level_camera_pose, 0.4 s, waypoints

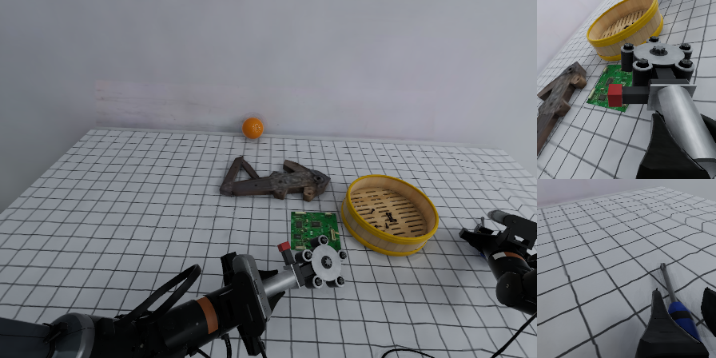R 564 485 354, 49 34 80, 85 2 -52, 35. L 26 421 188, 73 41 54, 36 45 -82, 29. Camera 512, 3 68 74, 100 -4 0
R641621338549534580585502448035 L506605297573541554536545418029

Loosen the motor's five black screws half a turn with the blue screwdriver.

R641621339549534580585501448036 L506605297573541554536545418000
